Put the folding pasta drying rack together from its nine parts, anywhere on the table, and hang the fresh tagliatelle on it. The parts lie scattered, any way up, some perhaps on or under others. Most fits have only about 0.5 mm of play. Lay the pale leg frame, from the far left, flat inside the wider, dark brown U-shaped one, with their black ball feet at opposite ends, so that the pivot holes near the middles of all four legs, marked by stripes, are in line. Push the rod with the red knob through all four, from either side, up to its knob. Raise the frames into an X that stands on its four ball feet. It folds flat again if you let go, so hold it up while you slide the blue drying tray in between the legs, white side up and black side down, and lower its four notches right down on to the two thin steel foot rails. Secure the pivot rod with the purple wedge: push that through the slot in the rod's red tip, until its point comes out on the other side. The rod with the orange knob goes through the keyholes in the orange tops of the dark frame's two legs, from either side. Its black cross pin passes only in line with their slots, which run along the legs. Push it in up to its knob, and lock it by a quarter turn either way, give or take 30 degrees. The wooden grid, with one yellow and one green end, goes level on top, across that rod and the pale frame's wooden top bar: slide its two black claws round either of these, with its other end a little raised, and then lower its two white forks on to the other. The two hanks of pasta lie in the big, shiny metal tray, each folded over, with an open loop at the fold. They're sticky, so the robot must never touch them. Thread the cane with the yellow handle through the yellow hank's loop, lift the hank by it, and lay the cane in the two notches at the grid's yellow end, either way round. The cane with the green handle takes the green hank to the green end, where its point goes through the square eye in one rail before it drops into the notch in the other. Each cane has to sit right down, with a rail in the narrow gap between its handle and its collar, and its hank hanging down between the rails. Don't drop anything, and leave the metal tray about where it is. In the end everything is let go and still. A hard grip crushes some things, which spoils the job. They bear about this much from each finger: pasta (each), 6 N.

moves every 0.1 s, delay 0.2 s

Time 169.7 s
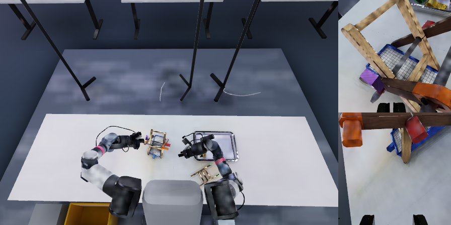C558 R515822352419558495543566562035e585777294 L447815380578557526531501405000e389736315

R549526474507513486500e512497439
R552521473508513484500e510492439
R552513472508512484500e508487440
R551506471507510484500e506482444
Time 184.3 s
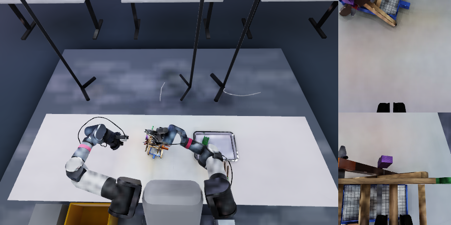C558 R469802383457584533526476594009e553758331 L411799367542591500498500400000e381726304

R501503504
R500502503
R501501503e503494504
R501500504e504493505
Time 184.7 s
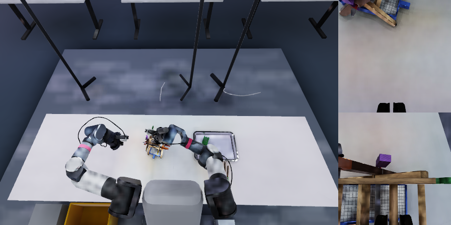C558 R470803384457584533526476594009e553758331 L411799367542591500498500400000e381726304

R503500505
R502500504
R502500504
R502500504
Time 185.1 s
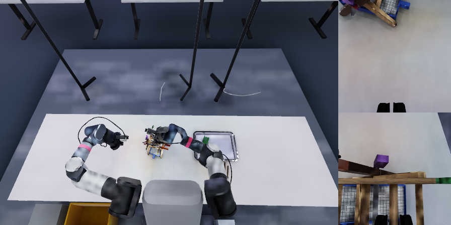C558 R470803385457584533526477594009e553756332 L411799367542591500498500400000e381726304

R502500503
R502500504
R502500504
R502499504
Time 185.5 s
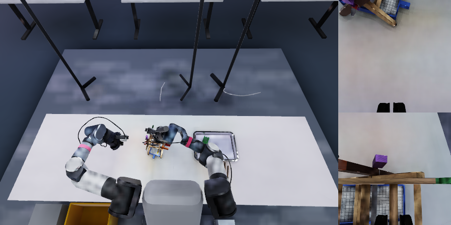C558 R470803386457584533526477594009e553755333 L411799367542591500498500400000e381726304

R502499504e503494503
R502499504e503494504
R501499503
R501500502
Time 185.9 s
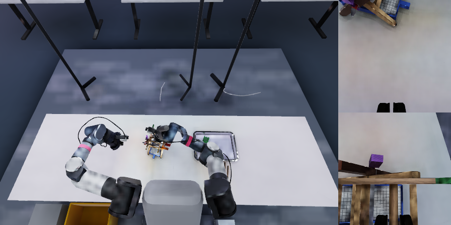C558 R470803387457584533526477594009e553754333 L411799367542591500498500400000e381726304

R501500503
R501500503
R501499502
hold
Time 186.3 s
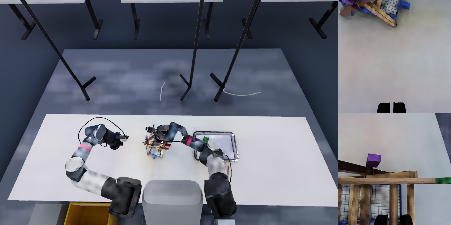C558 R471803388457584533526477594009e554753334 L411799367542591500498500400000e381726304

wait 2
R500501501499500501492
R500503500497500501492
R500504500497501501492
R500503500498501501492
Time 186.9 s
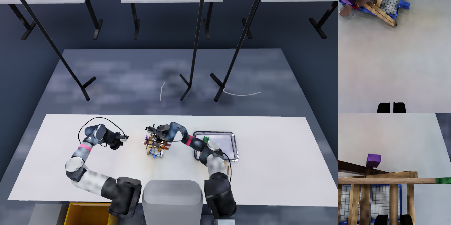C558 R471803388456584532526478594009e553753334 L411799367542591500498500400000e381726304

R500503500497500501492
R500503500496500501492
R500503500497500501492
R500502500497500501492
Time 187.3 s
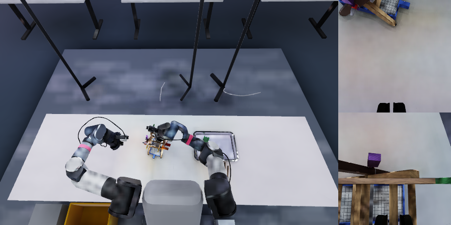C558 R471804388455585528527482595009e553753334 L411799367542591500498500400000e381726304

R500503500497500501492
R500503500497500501492
R500503500497500501492
R500502500497500501492e500494503
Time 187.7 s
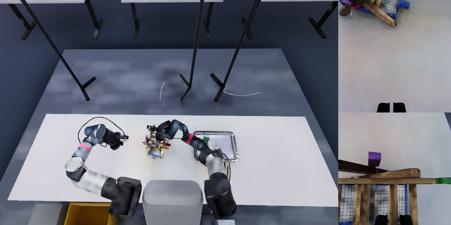C558 R471805388454585525527487595009e552753334 L411799367542591500498500400000e381726304

R500502500497500501492e500494503
R500502501497500500492
R499502500497500500492
R499502500498500501492
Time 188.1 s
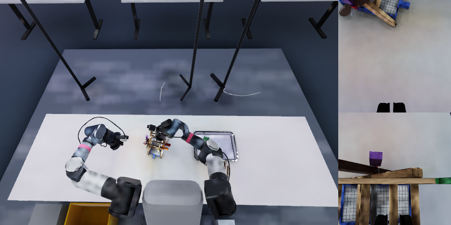C558 R471806388453586521527491596009e552752335 L411799367542591500498500400000e381726304

hold
hold
hold
hold
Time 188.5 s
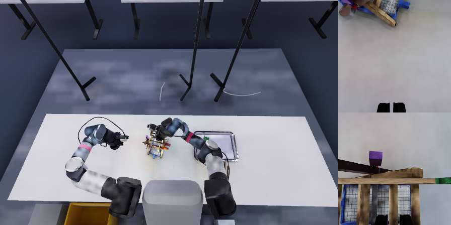C558 R471807389452586519527493596009e551751335 L411799367542591500498500400000e381726304

R500501499499500500514
R500500499499500500508
R500500500500500500505
hold
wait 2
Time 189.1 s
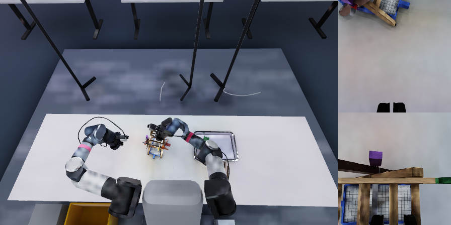C558 R471807389452586519527494596017e551751335 L411799367542591500498500400000e381726304

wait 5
R500492500
R500484500
R500467501
R500454501
R499448502
R500449501
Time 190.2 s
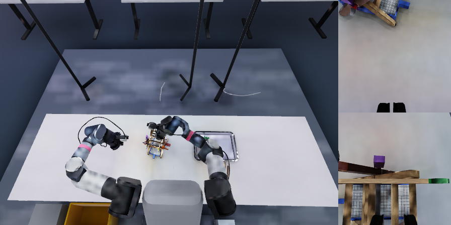C558 R471798388453586518527494596017e552748337 L411799367542591500498500400000e381726304

R500449501
R500449501
R500469501
R500490501
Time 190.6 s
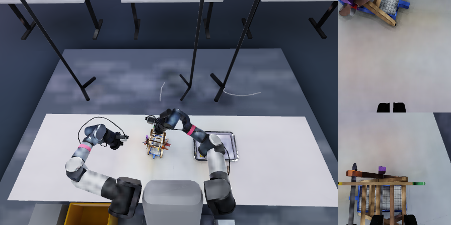C558 R471777388453586518527494596017e552739340 L411799367542591500498500400000e381726304

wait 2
R501502500e501501500
R503506499498501501500e503505499
R506511498496503502500e506511497
R508515496495504504500e509517495
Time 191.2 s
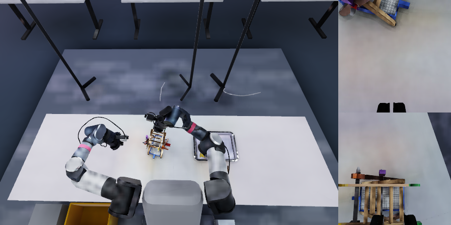C558 R471772388452586519527494596017e552736341 L411799367542591500498500400000e381726304

R510518495495505505500e511522493
R513522495494506505500e513526490
R516525494493507506500e515529487
R520529493492509506500e518532483
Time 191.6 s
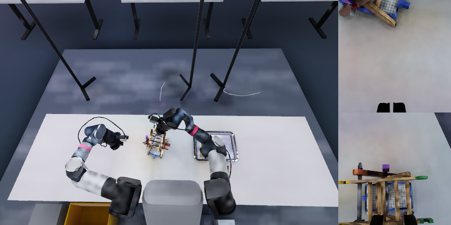C558 R475779386449584515533503594017e556744338 L411799367542591500498500400000e381726304

R525532492491511506500e520534479
R529533491491513507500e521536474
R534535490491514507500e523536468
R539537488490516506500e523535464
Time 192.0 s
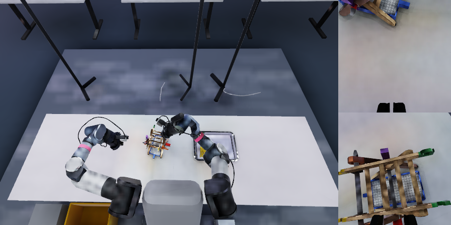C558 R484792383443581513545518588017e564757330 L411799367542591500498500400000e381726304

R544538486490517505500e523532459
R549539483491518503500e524530454
R554539480491520502500e524526449
R559539476491521501500e523522445
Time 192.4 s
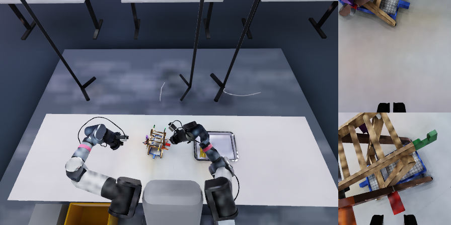C558 R500807377440578515561533572017e573771315 L411799367542591500498500400000e381726304

R564538472492521499500e521517442
R567536467492521497500e520511440
R568533462492521495500e518505440
R570529458493520493500e516500439
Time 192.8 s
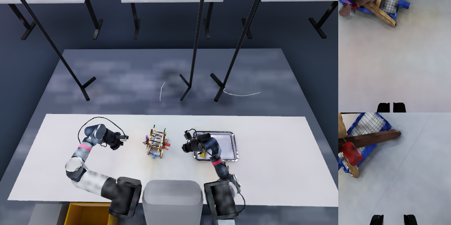C558 R525823366445581522579541546017e582779292 L411799367542591500498500400000e381726304

R570524454493519492500e514494440
R569519451493518491500e512489442
R567514450494517490500e509485445
R564509449494516489500e507482448
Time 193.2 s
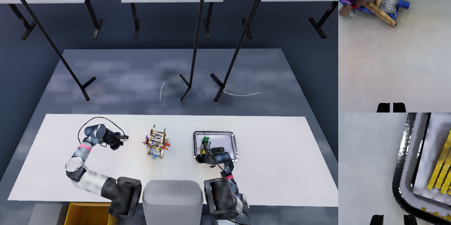C558 R553834348461588527592536517017e588778267 L411799367542591500498500400000e381726304

R559504449494514489500e506479453
R554499451495512489500e504477458
R549496455495510489500e503477463
R543493459495508489500e502477469
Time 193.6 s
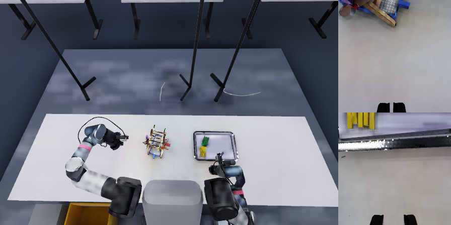C558 R578838326481595525597522493017e591771247 L411799367542591500498500400000e381726304

R537491464496507490500e501479473
R530491469497506492500e500481478
R523492476497504493500e499484483
R517493483498503495500e500489489
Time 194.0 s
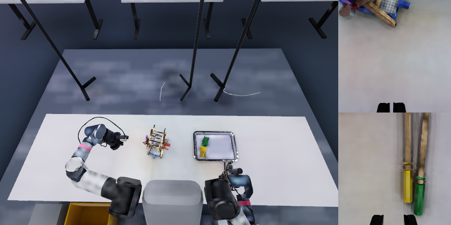C558 R595835309497598519598507481017e591762234 L411799367542591500498500400000e381726304

R510495491499502497500e500493493
R505498497e500497497
hold
hold
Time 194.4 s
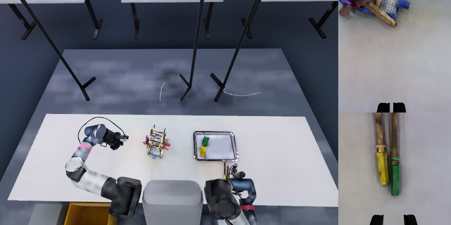C558 R600833303503599517597501477017e591758230 L411799367542591500498500400000e381726304

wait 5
R500506500500499500513
R500512501500499500513
R499515501500500500508
R498514501
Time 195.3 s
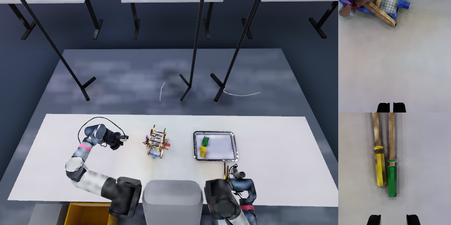C558 R602834303504598517597500477025e591758230 L411799367542591500498500400000e381726304

R498513501
R498512501
R498510501
R498509501
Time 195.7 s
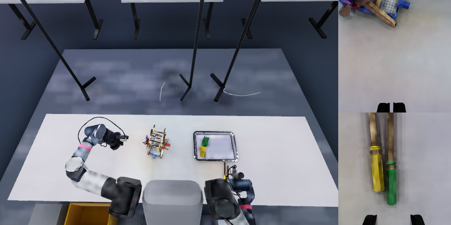C558 R602839304505598517597499477030e590760231 L411799367542591500498500400000e381726304

R498509501
R498508501
R498508501
R499507501
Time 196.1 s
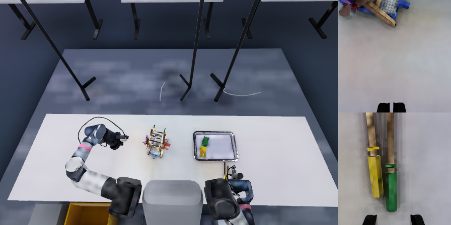C558 R602843304505598517597499477030e589762232 L411799367542591500498500400000e381726304

R498506500
R498505501
R498505501
R499505501
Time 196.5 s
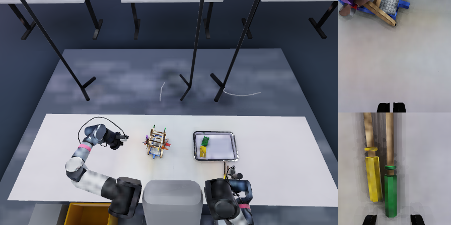C558 R602845304505598517597499477030e589763232 L411799367542591500498500400000e381726304

R498505500
R498504500
R498504501
R498503501
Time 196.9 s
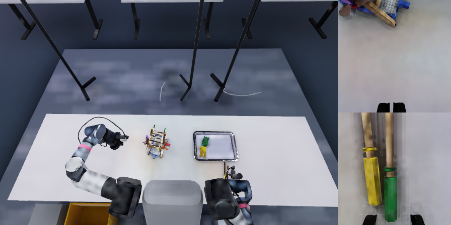C558 R602847304505598517597499477030e589763233 L411799367542591500498500400000e381726304

R498503501
R498503500
R498504500
R498504500
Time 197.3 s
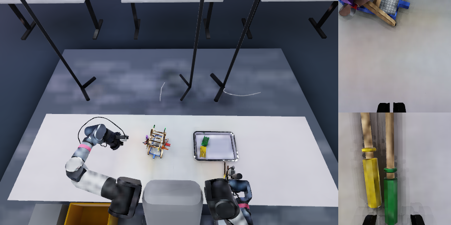C558 R602848304505598517597499477030e588764233 L411799367542591500498500400000e381726304

R498503501
R498503501
R499503501
R499503500
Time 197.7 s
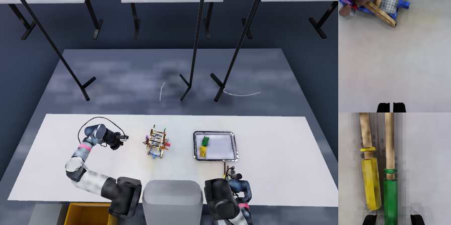C558 R602849304505598517597499477030e588764234 L411799367542591500498500400000e381726304

R498503501
R498502501
R498501500
R498501500
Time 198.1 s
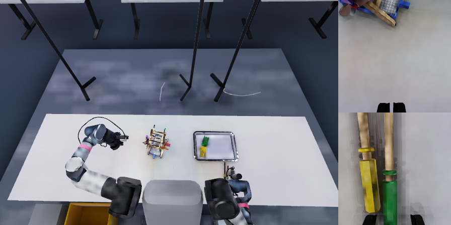C558 R602850304505598517597499477030e588764234 L411799367542591500498500400000e381726304

R498501500
R498501500
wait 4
R500500500500499500470
R500500500500499500470
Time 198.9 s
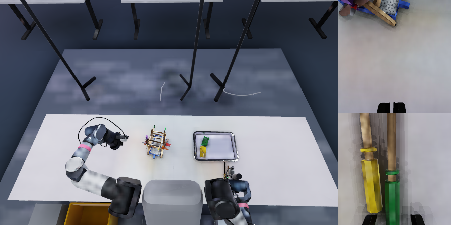C558 R601850304504598517597500477030e588764234 L411799367542591500498500400000e381726304

R500500500500500500484
R500500500500500500488
R500500500500500500488
R500500500500500500488
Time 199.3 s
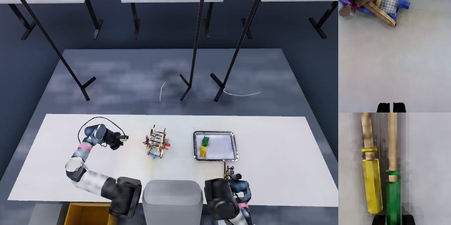C558 R601850304504598517598500478013e588764234 L411799367542591500498500400000e381726304

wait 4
R500486500
R500471500
R502459501
R502453500
R502451500
R502451500
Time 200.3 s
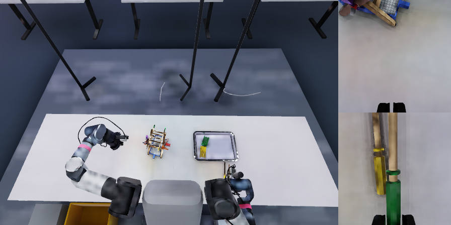C558 R601837304504599517597500478013e591760232 L411799367542591500498500400000e381726304

R502471501
R502491501
hold
hold
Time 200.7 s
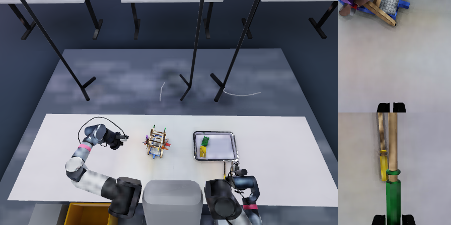C558 R601822305504598517598500478013e595754230 L411799367542591500498500400000e381726304

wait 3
R499502504501498501490e501501502
R494506514502492501490e504506510
R489511529503484501490e510513522
R484514543504477500490e514517534
R482515553505471498490e516518543
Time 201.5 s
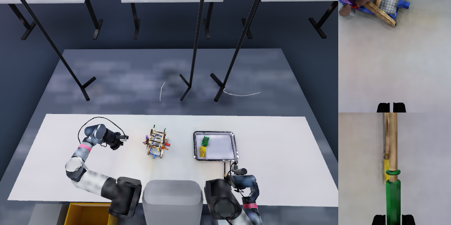C558 R600824308502598519599501486013e596756233 L411799367542591500498500400000e381726304

R480514560506466497490e517517551
R481511565507464494490e516513556
R484507567507463491490e514508559
R489502566507464488490e512502560
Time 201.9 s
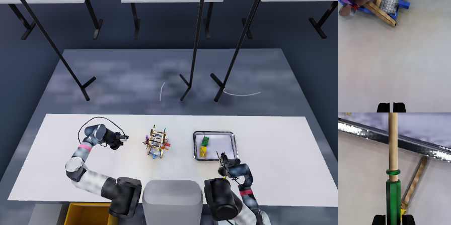C558 R593830331495597525595497531013e602762251 L411799367542591500498500400000e381726304

R495497565507466486490e510496557
R500493560507469485490e507492553
R504489554507473485490e505489545
R507488545505478486490e504488537
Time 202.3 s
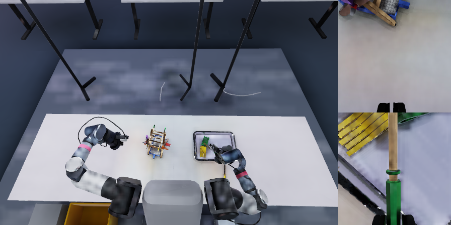C558 R589831357497595532565477573013e607763274 L411799367542591500498500400000e381726304

R507489534504485489490e502489527
R505492520502492493490e501493516
R503497508501497497490e500497506
R501500502
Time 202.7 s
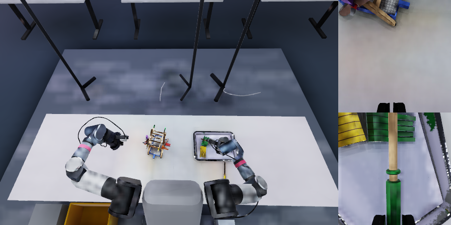C558 R591826374503592538537463585013e609759288 L411799367542591500498500400000e381726304

hold
hold
hold
hold
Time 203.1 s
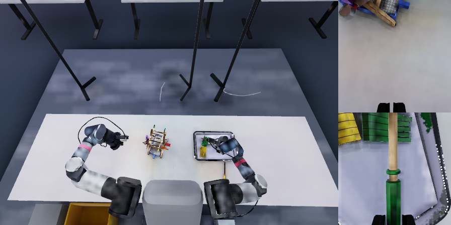C558 R592826375504592539535462586013e609758289 L411799367542591500498500400000e381726304

R505504498
R510507496
R513508494
R512507495
R512507495
R512507495
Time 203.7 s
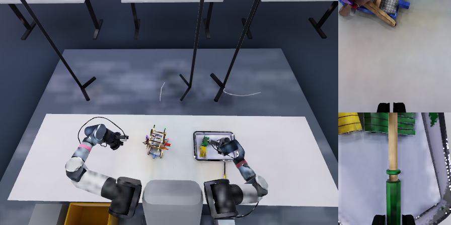C558 R595829373504592539535462586013e610758287 L411799367542591500498500400000e381726304

R512507495e506492497
R510506496e507491499
R510507495
R510508494
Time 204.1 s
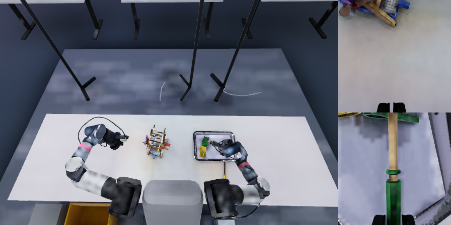C558 R600831371504592540535461585013e611757285 L411799367542591500498500400000e381726304

R511508494
R511508495
R511508495e505492500
R511508495e506490501
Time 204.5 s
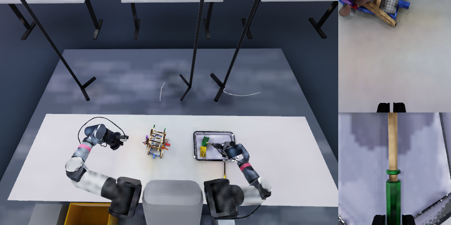C558 R604835369504592539535462586013e612755284 L411799367542591500498500400000e381726304

R512509494
R507506497
R503508498
R500512499e499499506
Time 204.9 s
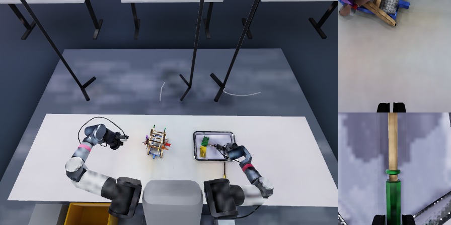C558 R608838367505592539535462586013e614753284 L411799367542591500498500400000e381726304

R499515500e499499508
R501514501499499500490
R500508501
R493503503
